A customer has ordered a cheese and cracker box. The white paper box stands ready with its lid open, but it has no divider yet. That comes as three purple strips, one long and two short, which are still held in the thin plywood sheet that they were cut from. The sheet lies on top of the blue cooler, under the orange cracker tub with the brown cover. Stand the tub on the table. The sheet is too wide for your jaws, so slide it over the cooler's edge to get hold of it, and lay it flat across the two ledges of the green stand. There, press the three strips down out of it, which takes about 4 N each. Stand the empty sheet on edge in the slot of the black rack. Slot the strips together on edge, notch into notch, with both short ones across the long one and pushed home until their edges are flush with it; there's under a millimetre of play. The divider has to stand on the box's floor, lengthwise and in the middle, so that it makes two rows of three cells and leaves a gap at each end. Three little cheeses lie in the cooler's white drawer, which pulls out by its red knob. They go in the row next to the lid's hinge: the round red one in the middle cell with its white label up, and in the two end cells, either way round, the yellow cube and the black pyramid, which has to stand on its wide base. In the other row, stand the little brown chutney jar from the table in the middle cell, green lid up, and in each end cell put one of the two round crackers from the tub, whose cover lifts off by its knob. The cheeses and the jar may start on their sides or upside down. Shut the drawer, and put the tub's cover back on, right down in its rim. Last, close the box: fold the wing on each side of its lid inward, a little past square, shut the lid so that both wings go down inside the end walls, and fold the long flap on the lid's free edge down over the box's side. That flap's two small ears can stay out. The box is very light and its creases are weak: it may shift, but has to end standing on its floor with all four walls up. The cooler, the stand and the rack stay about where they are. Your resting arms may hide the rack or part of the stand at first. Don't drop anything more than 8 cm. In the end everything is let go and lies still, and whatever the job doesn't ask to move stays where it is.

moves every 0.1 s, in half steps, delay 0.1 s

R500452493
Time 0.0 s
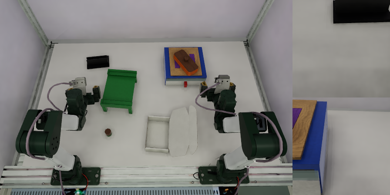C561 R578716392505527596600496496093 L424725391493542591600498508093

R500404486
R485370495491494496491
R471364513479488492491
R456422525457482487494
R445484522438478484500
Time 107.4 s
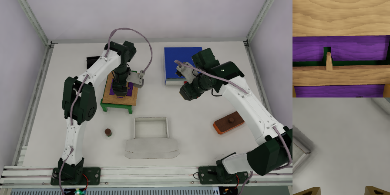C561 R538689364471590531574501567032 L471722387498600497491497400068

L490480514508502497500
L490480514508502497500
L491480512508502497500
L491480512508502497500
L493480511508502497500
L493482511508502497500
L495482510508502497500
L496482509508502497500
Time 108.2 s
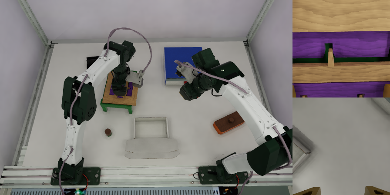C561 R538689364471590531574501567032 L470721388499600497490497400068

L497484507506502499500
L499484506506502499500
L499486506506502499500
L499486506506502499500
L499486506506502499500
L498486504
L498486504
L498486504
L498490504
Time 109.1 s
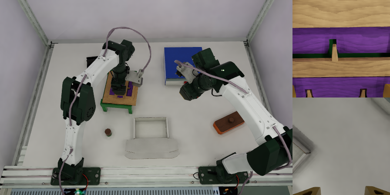C561 R538689364471590531574501567032 L470720388500600499490499401068

L498494504
L498494504
L498494504
L498494504
L498494504
L498494504
L497494502
L497496502
hold
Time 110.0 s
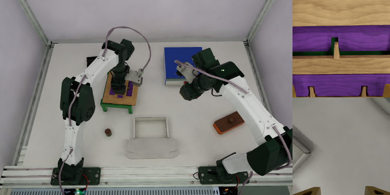C561 R538689364471590531574501567032 L470719389500600500489500401068

hold
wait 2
L497506502
L497512502
L497516502
L498518504
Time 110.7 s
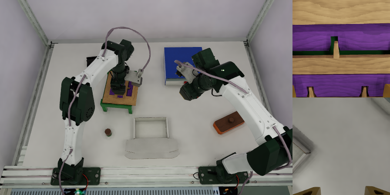C561 R538689364471590531574501567032 L469721388500600500489500401068

L500512504
L500512504
L500514504
L500516504
L500520504
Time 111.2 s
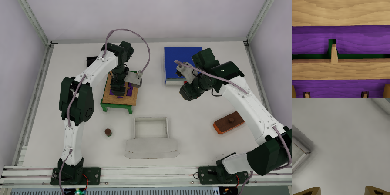C561 R538689364471590531574501567032 L469722389500600501489501401068

L500526504
L499524503
L500516504
L500512504
L500512504
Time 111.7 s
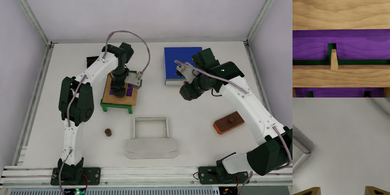C561 R538689364471590531574501567031 L469724389500600501489501401068

L500512504
L500512504
L500512504
L500512504
L500512504
L500512504
L499510503
L499510503
L499510503
L498510501
L498510501
L498510501
L498510501
L498510501
L498510501
L500510500
L500510500
L500510500
L500510500
L500510500
L500510500
L500510500
L500492500
L499472498
L500454500
L499438498
L478446490497500502463
L462464484494500501463
L451482481490500504480
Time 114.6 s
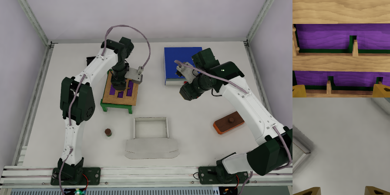C561 R538689364471590531574501567031 L469719392501600504490504401032

L454484479492500503500
L465480477494502501500
L480478475
L486474478
L487476480
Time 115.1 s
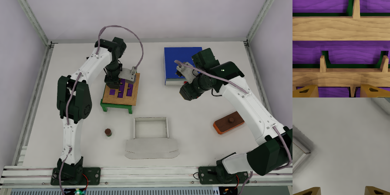C561 R538689364471590531574501567031 L462721392499600500490500400032

L483478480
L483476487
L482478486
L484478486
L490476487
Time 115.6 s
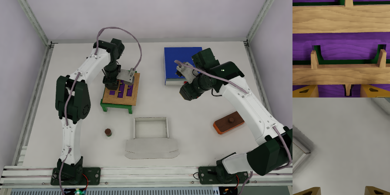C561 R538689364471590531574501567031 L460723391499600498490498401032

L496468490
L502466492506500499500
L501466490
L501466490
L501466490
L501466490
L501464490
L501464490
L501464490
L501464490
L501464490
L503466489
L501472490
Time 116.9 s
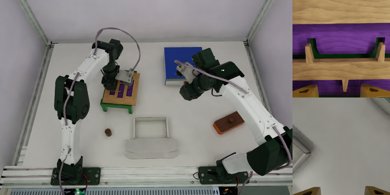C561 R538689364471590531574501567031 L459721391499600501490500401032

L501486490
L501500490
L501502490
L501502490
L501502490
L501502490
L501502490
L501502490
L501502490
L499502491
L497502492
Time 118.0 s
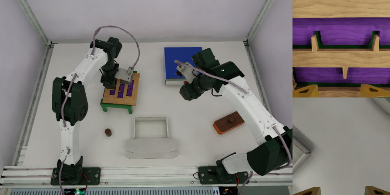C561 R538689364471590531574501567031 L459719391500600502490502401032

L500500496
hold
hold
hold
hold
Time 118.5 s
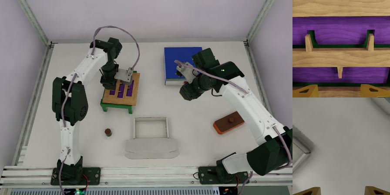C561 R538689364471590531574501567031 L458719390499600500490500400032

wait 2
L501506502
L503512501
L501518502
L502522503
L505522508
L507522515505500497500
L507516515507500496500
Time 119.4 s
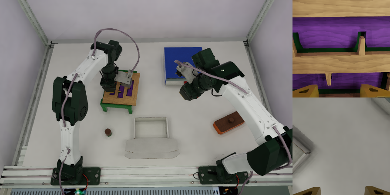C561 R538689364471590531574501567031 L458722388498600497490497401032

L508516516507502496500
L507520515507502496500
L507516515507500496500
L506514513506500499500
L506510513
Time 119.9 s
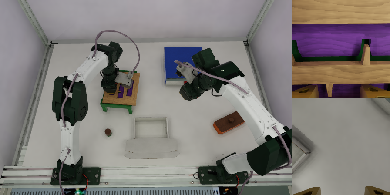C561 R538689364471590531574501567031 L458724389499600498490498400032

L504510514
L504510514
L504510514
L504510514
L506510513
L506510513
L504510510
L504492510
L504474510
L504456510
L504440510
L499452503501484497507
L493470497496468498507
L491486496496454498500
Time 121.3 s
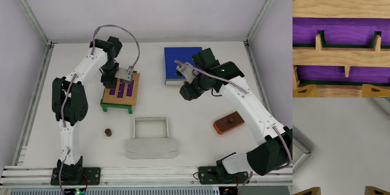C561 R538689364471590531574501567031 L459718391500600502495502400038

L493486500498448497500
L493486504500444496500
L492486505500442496500
L490486506500440496500
L489486509501438494500
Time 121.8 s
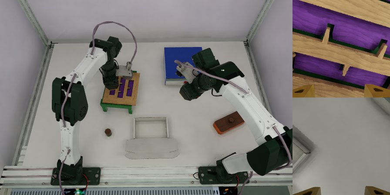C561 R538689364471590531574501567031 L458718391500600502526502403038

L487486510501438494500
L489486512503438493500
L490484514503438493500
L491484512503438493500
L492484514505438492500
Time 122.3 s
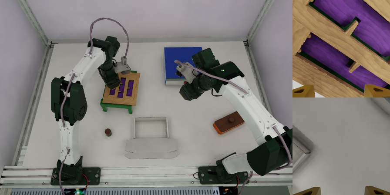C561 R538689364471590531574501567031 L457718391500600502558502419038

L492484517506438494500
L492484517506438494500
L491484520507438493500
L491484520507438493500
L489484521507438493500
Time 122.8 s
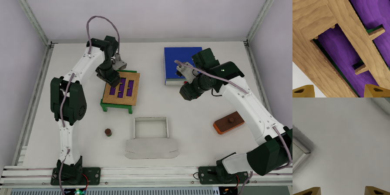C561 R538689364471590531574501567031 L456718392500600502583501444038

L490482522510438494500
L491482524510438494500
L491482524510438494500
L491482524510438494500
L490482522510454494500
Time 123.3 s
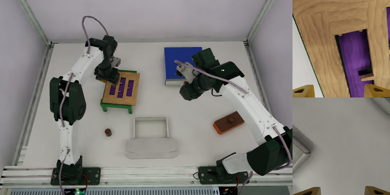C561 R538689364471590531574501567031 L455718392500600502597500477038

L492482521510470496500
L494482520510484496500
L495482519510490496500
L495482519510494496500
L495482519511496498500
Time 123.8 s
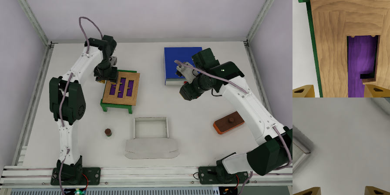C561 R538689364471590531574501567031 L454718392500600502599500488038

L495482519511496498500
L495482519508498497500
L496482517508498497500
L494482518509498499500
L497482521511498498500
L497482521511498498500
L497482521511498498500
L495482519511498498500
L495482519511498498500
L496482517508498497500
L495482515508498497500
L495482515508498497500
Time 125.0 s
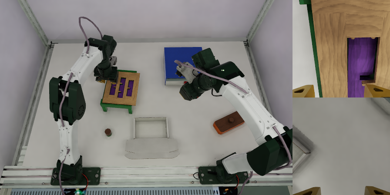C561 R538689364471590531574501567031 L454718393500600503599500489038

L496482517508498497500
L498482515508498497500
L498482515508498497500
L498482515508498497500
L498482515508498497500
L498482515508498497500
L498482515508498497500
L498482515508498497500
L498484513508498497500
L498490508
L500492504
L501492502
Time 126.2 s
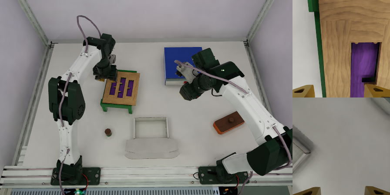C561 R538689364471590531574501567031 L454717394501600505599500490038

L501492502
L501492502
L501492502
L501492502
L501492502
L501494502
L501494502
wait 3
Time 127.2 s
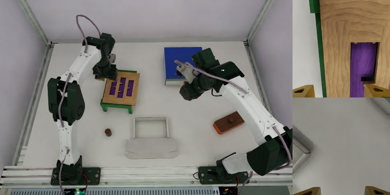C561 R538689364471590531574501567031 L454716395501600506599499490038

hold
L498510501494500501500
L497518502488500503500
L497530502480498503500
L494550494473498505500
L491568482466498507500
L492570472468500506500
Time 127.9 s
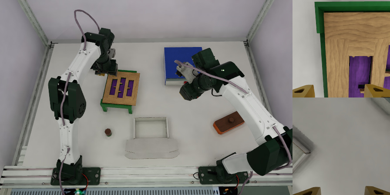C561 R538689364471590531574501567031 L454714399502600508600499491038

L495560473474500504500
L497550476480500503500
L497556476480500503500
L495562477480500503500
L497560480480500503500
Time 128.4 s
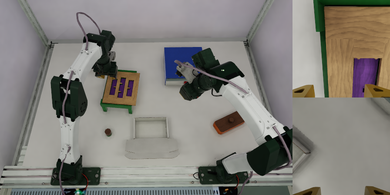C561 R538689364471590531574501567031 L453717398500600504600500491038

L499554484483500503500
L499550484485500502500
L499550484485500502500
L499550484485500502500
L499546484485502502500
